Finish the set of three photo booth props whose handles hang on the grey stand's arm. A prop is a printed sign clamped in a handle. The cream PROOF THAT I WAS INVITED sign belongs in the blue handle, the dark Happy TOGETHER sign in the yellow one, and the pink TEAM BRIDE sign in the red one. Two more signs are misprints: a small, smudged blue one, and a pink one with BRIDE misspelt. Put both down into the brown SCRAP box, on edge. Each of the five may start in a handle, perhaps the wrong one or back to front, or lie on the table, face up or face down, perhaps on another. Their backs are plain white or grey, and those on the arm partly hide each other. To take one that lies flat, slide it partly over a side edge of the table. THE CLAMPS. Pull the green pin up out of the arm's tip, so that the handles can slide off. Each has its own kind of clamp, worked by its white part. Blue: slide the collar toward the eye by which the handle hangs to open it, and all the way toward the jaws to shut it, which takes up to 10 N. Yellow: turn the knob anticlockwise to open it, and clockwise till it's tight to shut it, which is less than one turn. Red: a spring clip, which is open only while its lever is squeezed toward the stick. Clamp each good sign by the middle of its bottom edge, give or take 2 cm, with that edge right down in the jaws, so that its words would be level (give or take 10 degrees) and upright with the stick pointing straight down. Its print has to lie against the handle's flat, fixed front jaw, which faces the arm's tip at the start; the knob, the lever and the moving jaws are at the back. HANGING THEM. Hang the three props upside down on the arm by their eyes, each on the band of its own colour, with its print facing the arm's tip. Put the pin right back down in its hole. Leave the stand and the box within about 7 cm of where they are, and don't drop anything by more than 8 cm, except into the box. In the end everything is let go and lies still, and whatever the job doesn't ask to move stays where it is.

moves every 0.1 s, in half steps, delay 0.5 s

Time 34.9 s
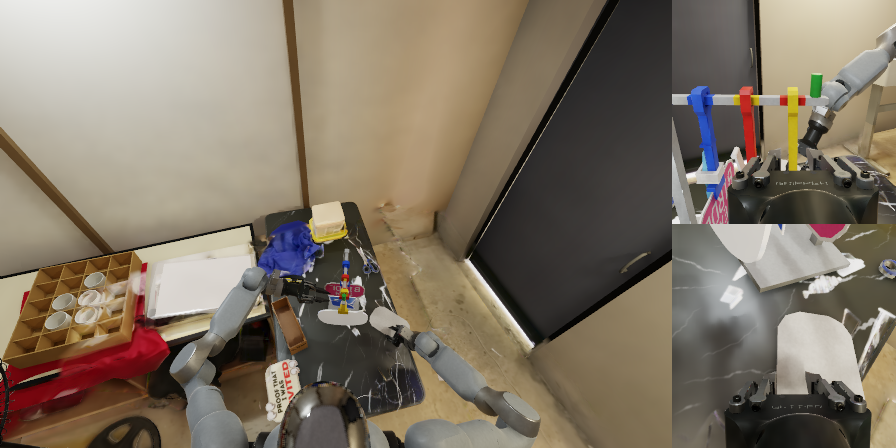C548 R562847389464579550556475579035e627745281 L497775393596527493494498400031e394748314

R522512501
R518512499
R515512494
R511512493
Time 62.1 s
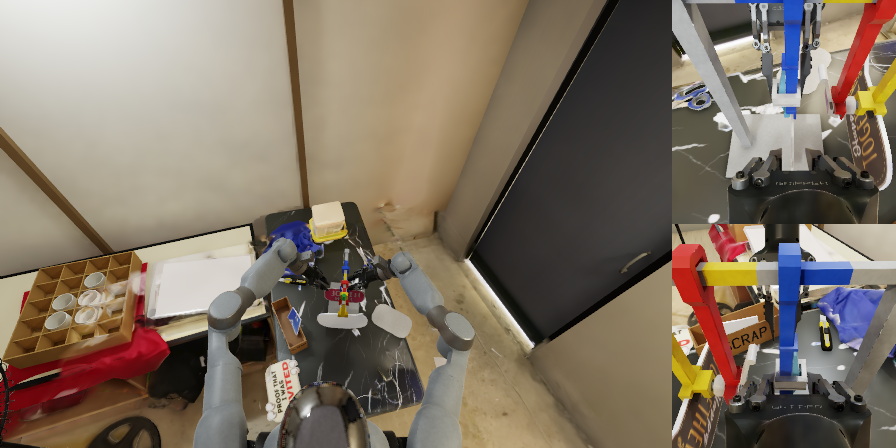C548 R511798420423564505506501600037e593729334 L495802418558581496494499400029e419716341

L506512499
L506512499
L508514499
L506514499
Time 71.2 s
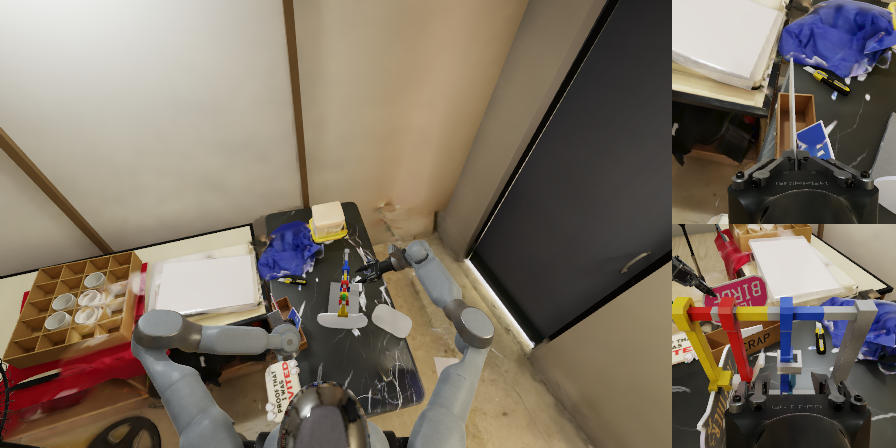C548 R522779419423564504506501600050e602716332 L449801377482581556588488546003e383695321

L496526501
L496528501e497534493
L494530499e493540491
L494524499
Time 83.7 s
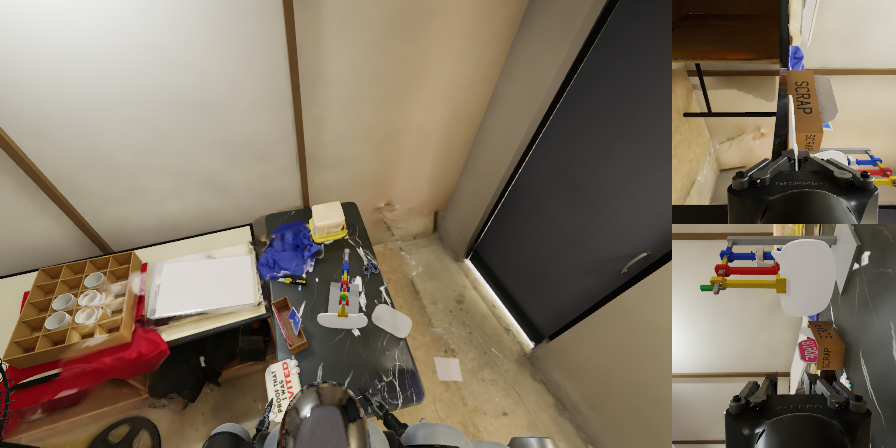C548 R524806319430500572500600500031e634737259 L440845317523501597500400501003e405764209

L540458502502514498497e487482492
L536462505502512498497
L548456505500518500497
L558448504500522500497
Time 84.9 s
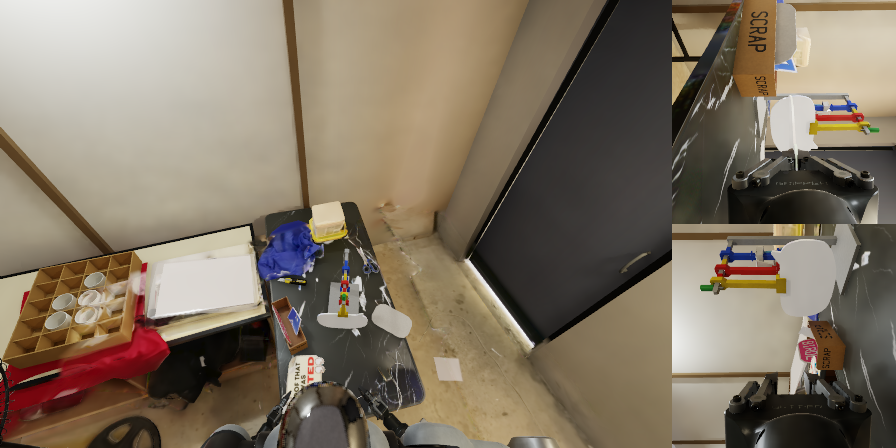C548 R524806319430500572500600500031e634737259 L463820319550501587500400501003e390750208

L551476550502508500497
L551478550500506500497
L535484535
L535484535502506498497
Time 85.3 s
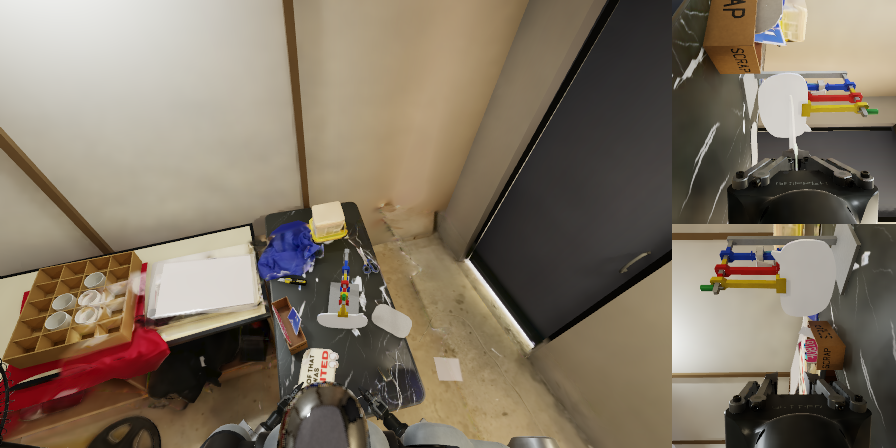C548 R524806319430500572500600500031e634737259 L474813326559501581500400500003e389752212

L544486545500508498497
L549482555502506498497e533544527
L535486535e528532514
R484500516 L512494516
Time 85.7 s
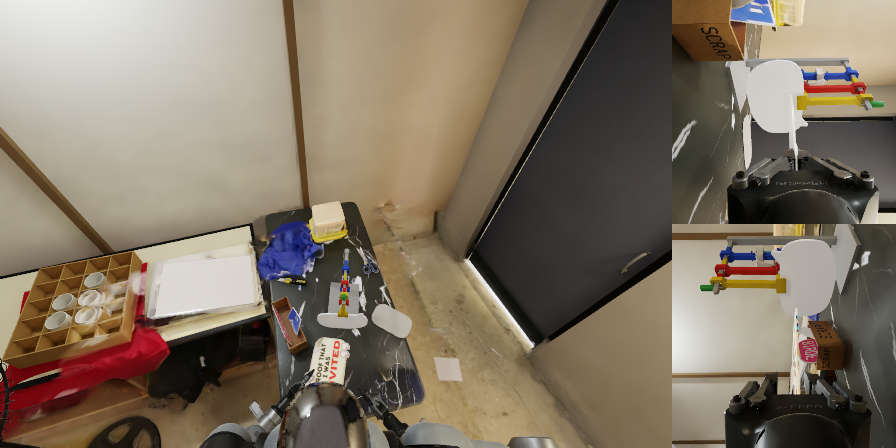C548 R524806319430500572500600500031e634737259 L484809336563501578501400500003e390758217

R467500532
R460494541
R467494534
R474494527
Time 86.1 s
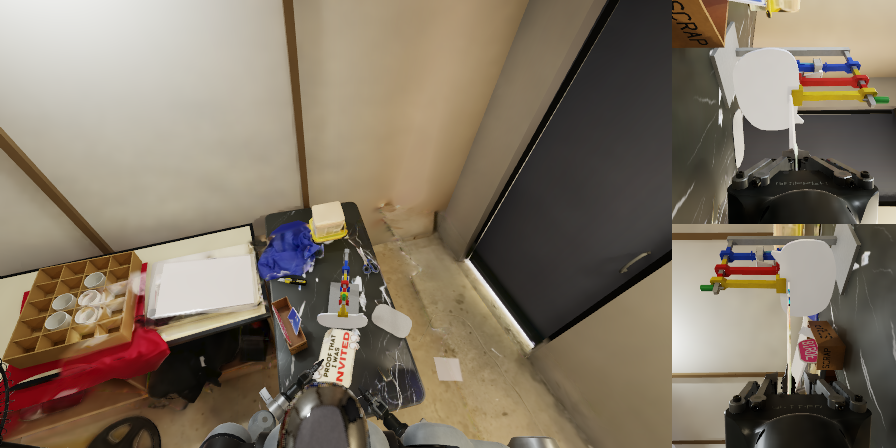C548 R524806319430500572500600500031e634738259 L493806344566500575499400500003e394765222

R486496516
R488496514e493512495
R486500514e493514493
R486498514
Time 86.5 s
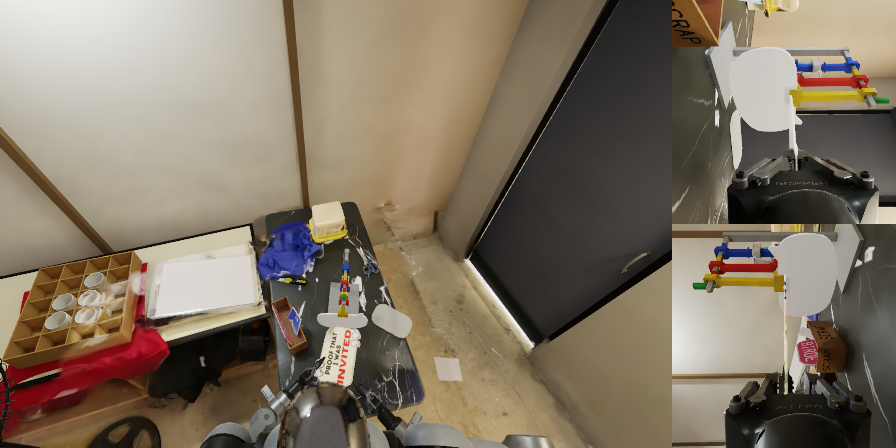C548 R519806325430501572501600499031e632741260 L493806345566499575499400500003e395766222

R488498510
R491498509
R491498509
R490498511
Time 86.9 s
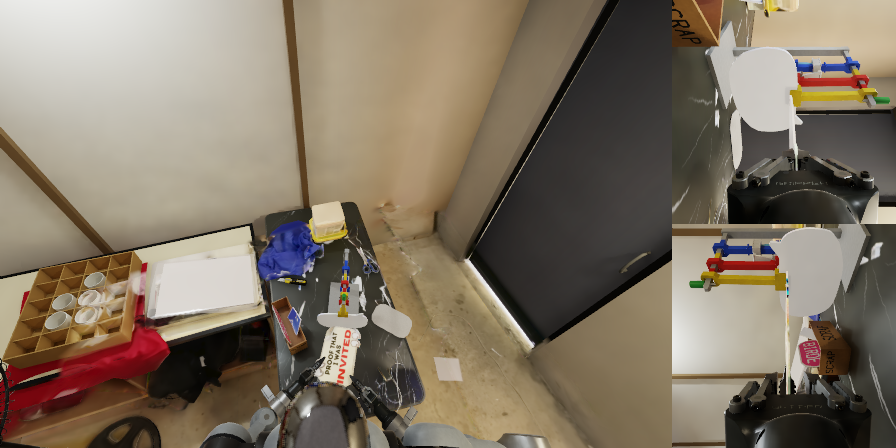C548 R516806329430501572500600500031e631743261 L493806345566499575499400500003e395766222

R490498511
R493498507502500500469
R496500501502500500469
R500502502500500500480
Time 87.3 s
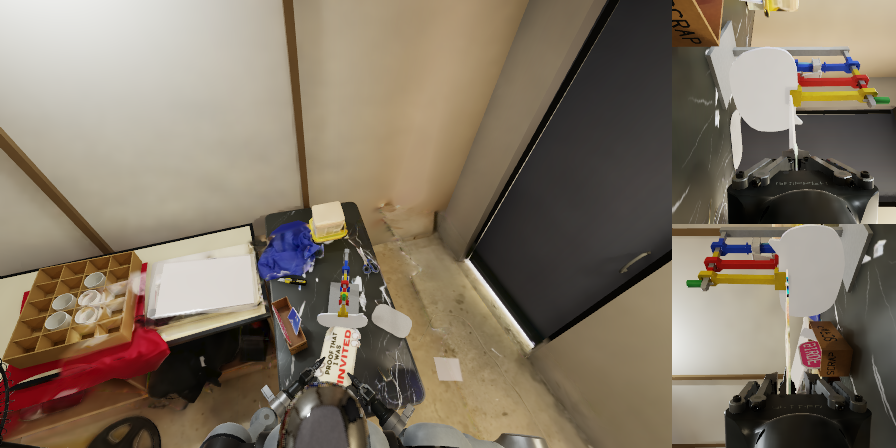C548 R514806330430501572500600499031e630745261 L493806345566499575499400500003e395766222

hold
hold
hold
hold
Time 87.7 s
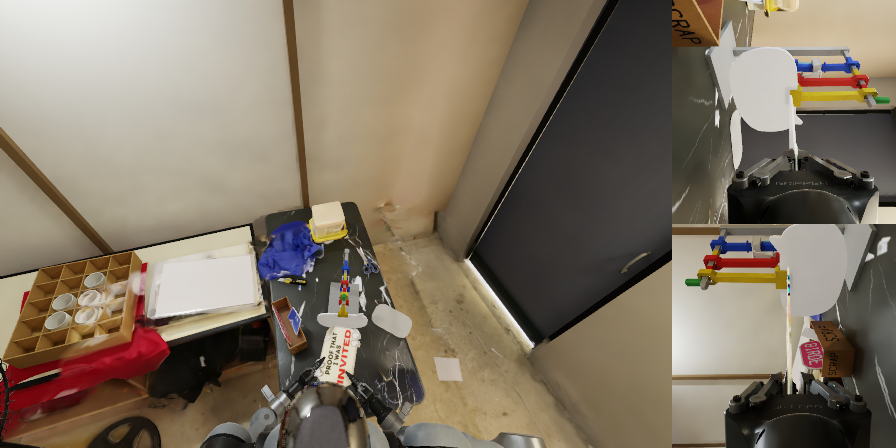C548 R512806332430500572500600500012e630746261 L494806345566499575499400500003e395766222

hold
hold
hold
L500500500500500500527
L500500500500500500527
L500500500500500500522
L500500500500500500506
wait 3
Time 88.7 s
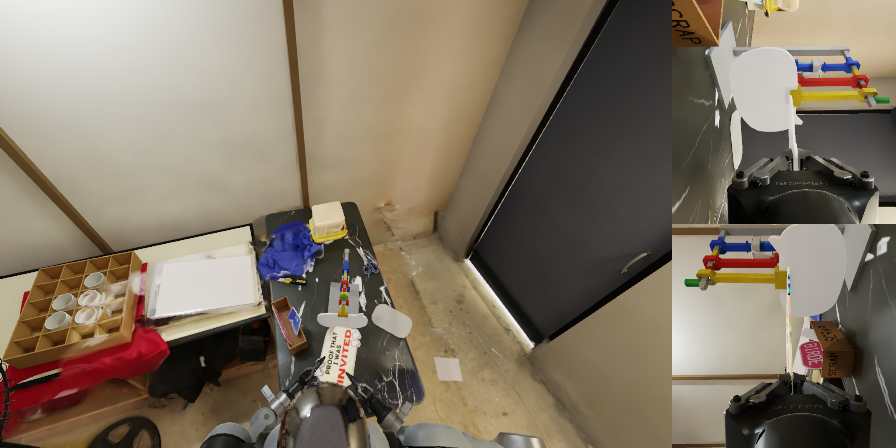C548 R512806332430500572500600500003e630746262 L493806345566499575499400500015e395766222

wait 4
L479500477
L460500456
L449504446
L467498465
R527492508507494491499 L474496484503504507519
R554486518513488482499 L475490494508508511519
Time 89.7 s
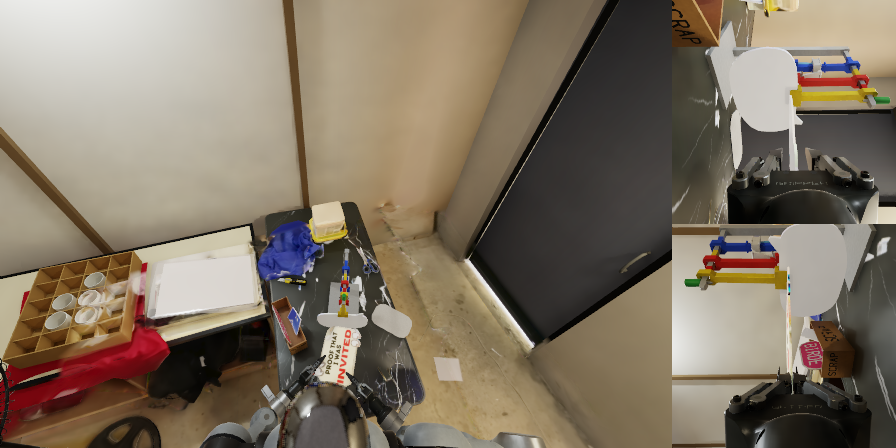C548 R512806332430500572500600500003e630746262 L493805345566499575499400499029e395765222

R557488522513490482499 L476492497508508511513
R553484522512488484499 L488490512510512514500
R560484521515484482499 L496484530514516518500
R559486525513488482499 L495484538514512516500e486504530
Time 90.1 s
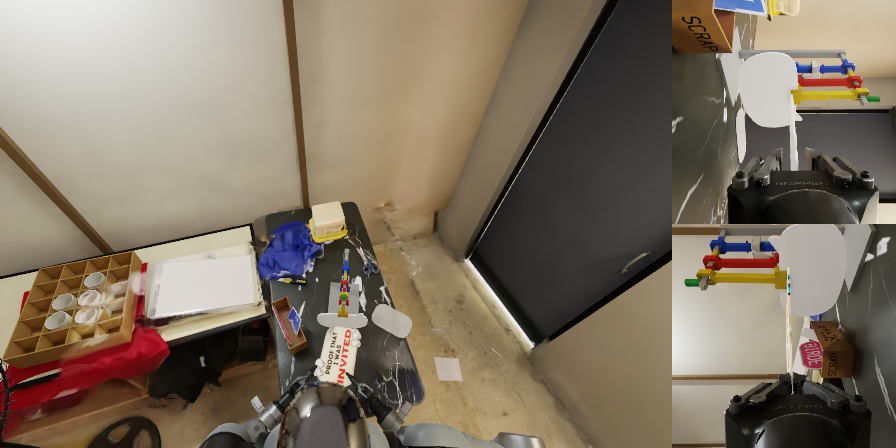C548 R513806332430500571501600501003e630745262 L485806336567500575500400500031e389758218

R557488522513488482499 L499486536514512518500e490506531
R562484521515486480499 L499488538513516520500
R559488525513490482499 L497484538514514516500
R557488522512490484499 L497486538514512518500
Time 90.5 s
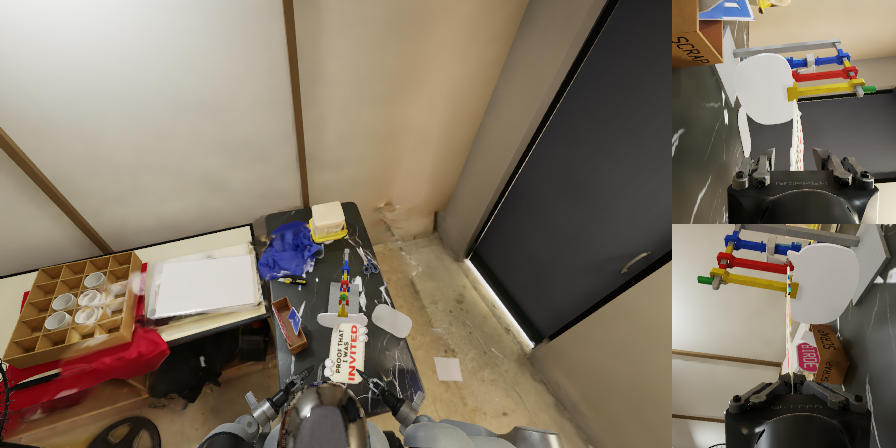C548 R524803335424503564513599510003e635734263 L482805337572502569509401493047e384755222

R562486521515486482499 L497492538513516522500
R559488525513488482499 L497488534512514518500
R559488525513488482499 L497488536514512518500
R563484523513486480499 L499490538515516520500
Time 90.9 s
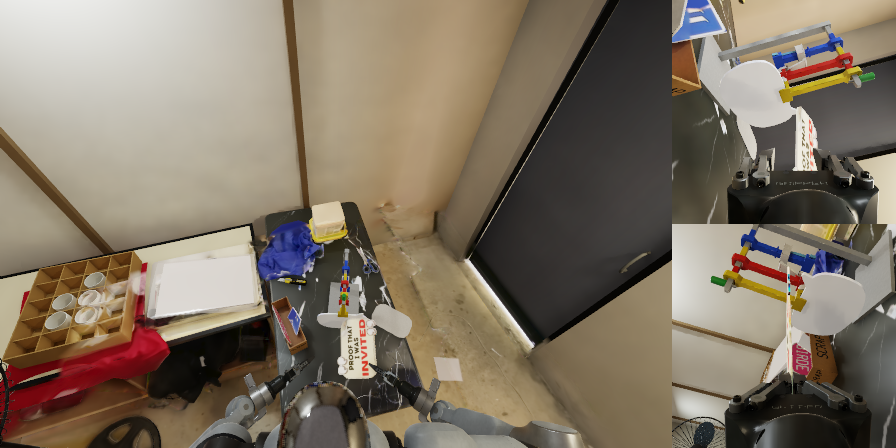C548 R535800339419508557525594522003e639722263 L482801344579505562520404482047e380755230

R561488525513490482499 L495490538512512516500
R559486525513490482499 L495492536512512518500
R563486523513486480499 L499492536513516522500
R561484527512490484499 L495486538514514518500
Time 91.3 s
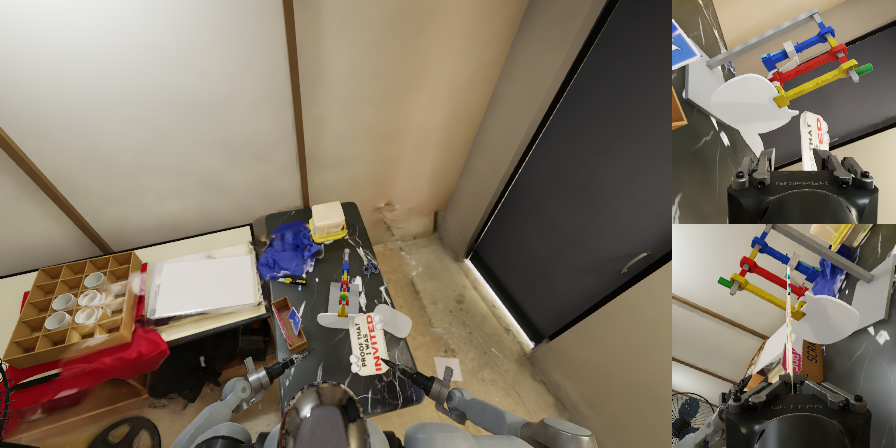C548 R546798343415513550533588533003e640715262 L482799351583510554530409471047e377755239

R561486527514490484499 L495490536514514516500
R563488523515486480499 L497492538513516520500
R561486527513490482499 L495490538512512518500e484480556
R558486531513490482499 L496488540514514518500e485476563
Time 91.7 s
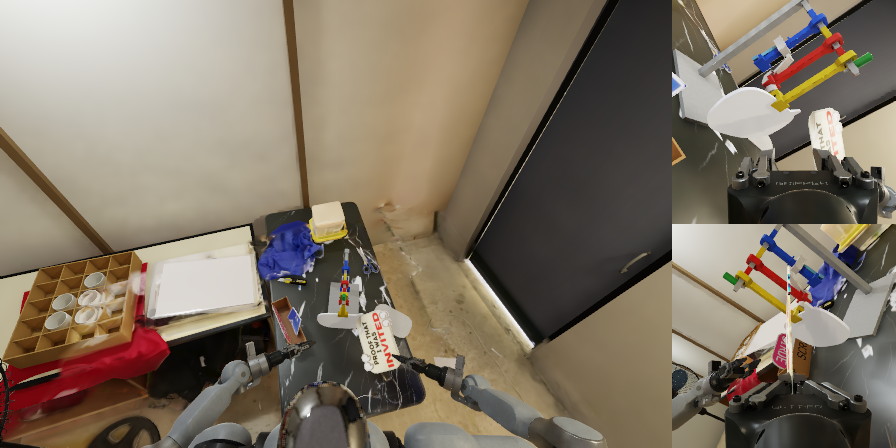C548 R557795346412521543541580544003e641710261 L482797358587517546538417459047e375756248

R560488531515484478499 L498490544517518523500
R544488531512490484499 L495488536512512516500
R537492536512490484499 L497490536512512516500
R539498536515482480499 L502492543515518522500e497474574
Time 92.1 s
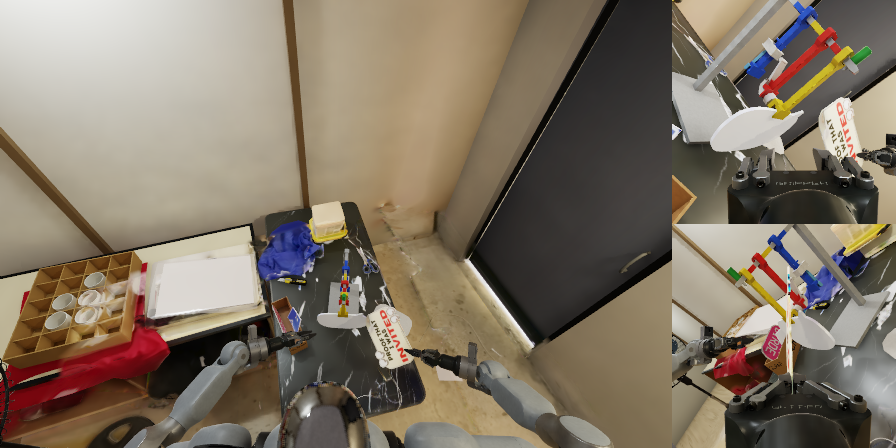C548 R569793350412528537546569556003e641707261 L482794366589524539543427447047e374755259

R540494556520480477499 L502478559519520523500e499466591
R534498561518480476499e492556529 L498484558521522525500
R515502565518480476499e486566538 L502486557519522525500
R504508569517482478499 L506482559519522523500
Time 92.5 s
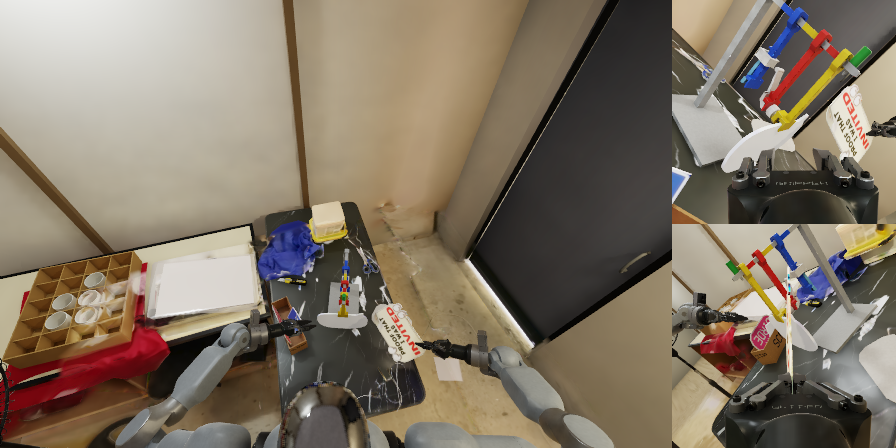C548 R579791355413537531548557566003e641708262 L482792373589533532546438436047e373752271

R488512569515480480499 L508484558517522521500e522460586
R479514574515480480499 L510486556515520520500e522454584
R480508552510486489499 L503494539512514516500
R475510547507488491499 L507492535510512512500
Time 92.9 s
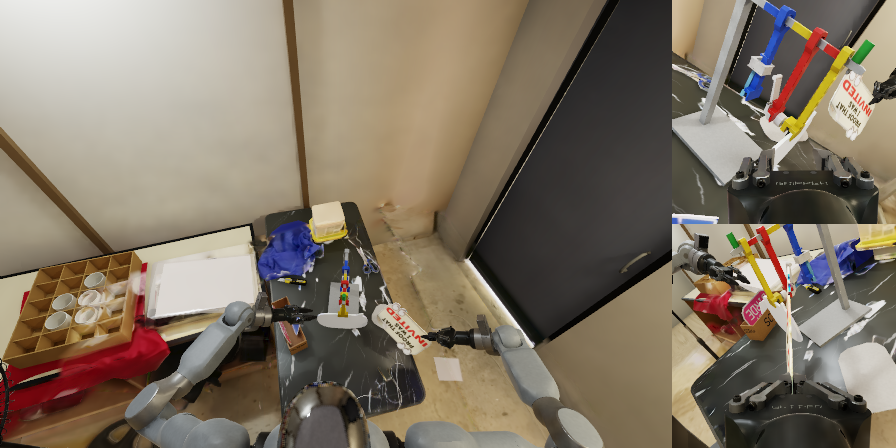C548 R586793364416550522545540580003e639717268 L483789383587544523544456422047e374747287

R473524551508484485499 L509496538510516512500
R460520557510482487499 L516486541510518512500
R460520557508484487499 L514490544510516512500e532458561
R462524557508484485499 L520490545510518512500e538456562
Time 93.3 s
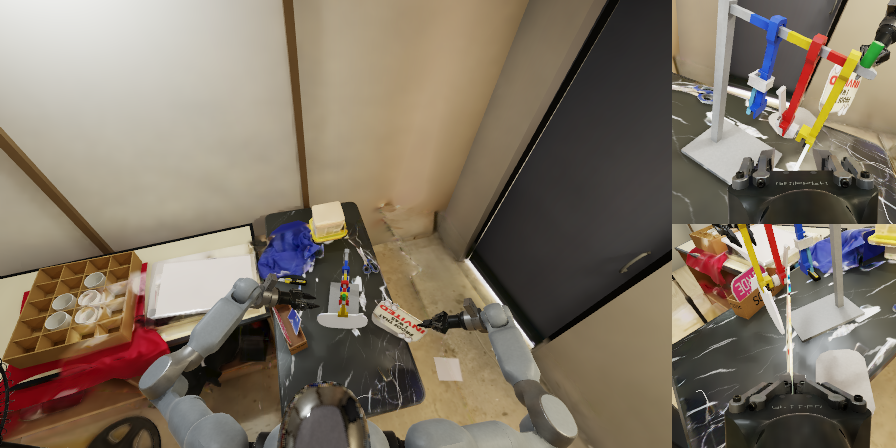C548 R584796376422561516537524589003e635727279 L485785394583554516536472411047e379741303

R457522559508482485499e463500574 L520492545510518512500
R460524557508482485499e461494573 L524490546511520510500
R465526560508484483499 L525492548509520509500
R464526557508484485499 L529490551509520509500
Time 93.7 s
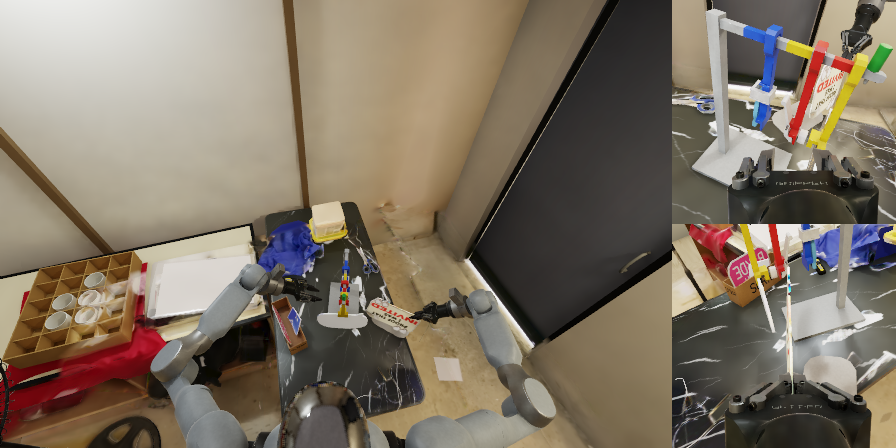C548 R578801386427568511529516594003e630732291 L488784401579560511526482405047e386737314

R454522552508484487499 L529490553511522510500
R447520547506486489499 L530490557511522510500
R452516536505490491499 L523492550509516509500
R447508521503496496499 L504498529503506505500
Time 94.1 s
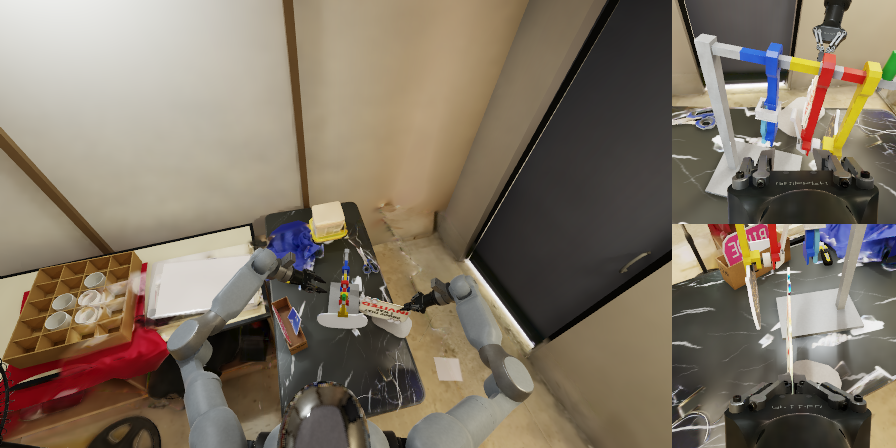C548 R571807397435575507518507598003e622734305 L494781409576565503512491401047e396729327

R438504509e485492518 L490504513
R439502505e488492516 L489506505e498486502
R437504501 Le496484501
R431502504 L493502503
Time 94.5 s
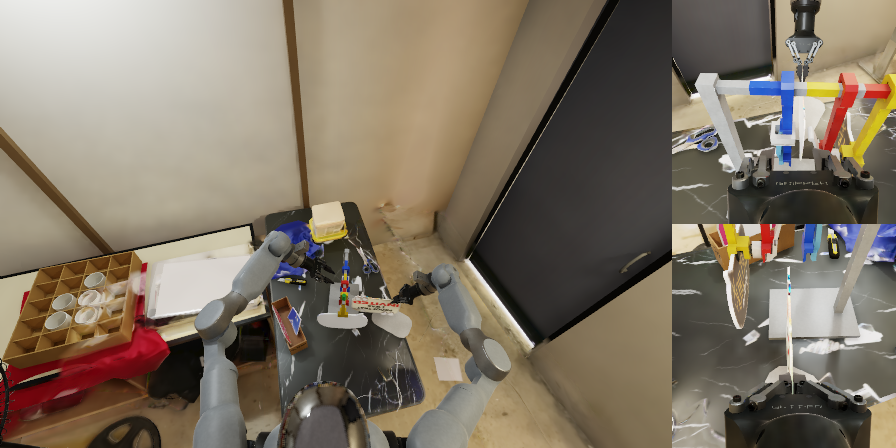C548 R561811407441581504507500600003e613734317 L503779418572569495495499400047e413722338

R435502501 L493500503
R435504501
R437506503
R435504501
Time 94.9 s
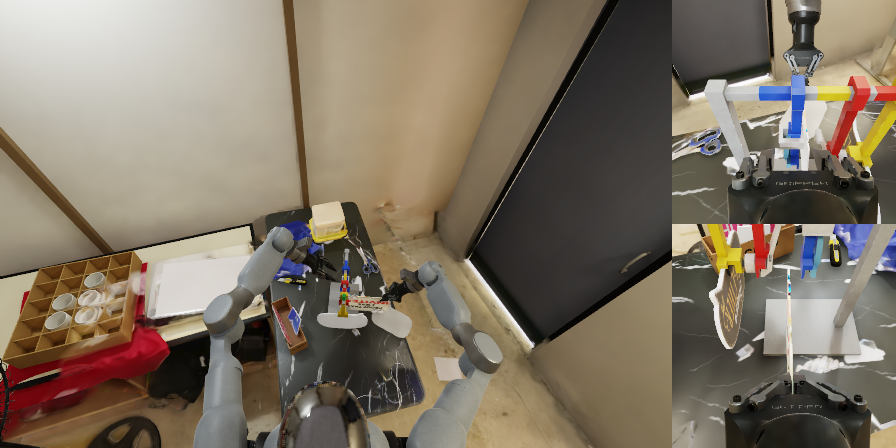C548 R550813410442582504507500600003e609734321 L503779420571570495493499400047e418719340

R451504507
R462504511 Le498482502
R472504514 Le498482502
R480502511 L496504501
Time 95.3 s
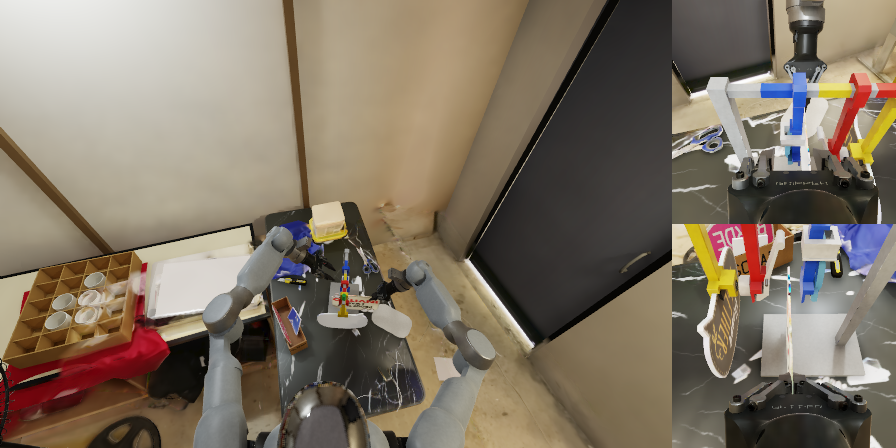C548 R538813411442582504507499600003e605735323 L502779420571570495494499400047e418718340

R492502513
R500502516
R504502517
R502502514
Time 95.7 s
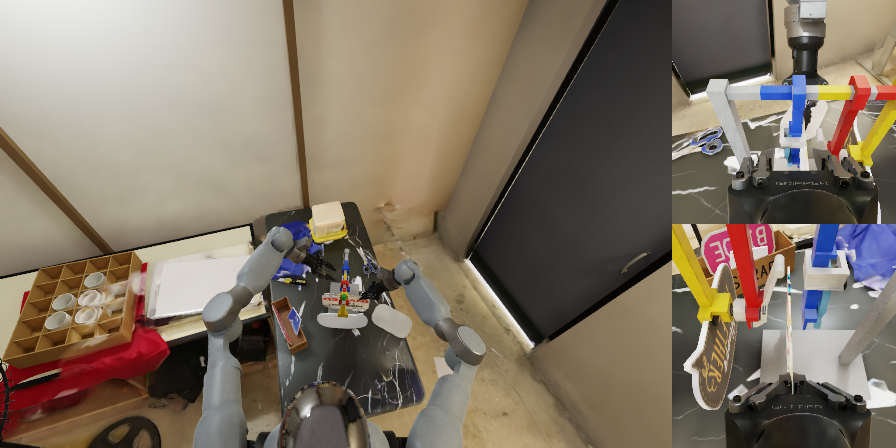C548 R528814412442581504506500600003e600736326 L503778420571570495493499400047e418717341

R502502512e490486513
R500502512e490486513 Le500486502
R504502513 Le500484502
R501500508 L496502501
